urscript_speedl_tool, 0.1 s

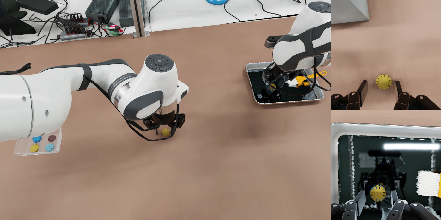R 398 775 579, -2 100 0, 99 2 13, 50. L -36 779 390, -1 100 -1, 100 1 2, 50. Camera 799, -4 85 52, 100 4 0

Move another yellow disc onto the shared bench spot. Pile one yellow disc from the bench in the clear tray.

speedl(in_tool([0.001, -0.003, 0.003, 0.00, 0.00, 0.00]), a=5) # right
rq_move(109) # right
speedl(in_tool([0.000, 0.000, 0.000, 0.00, 0.00, 0.00]), a=5) # left
rq_move(109) # left
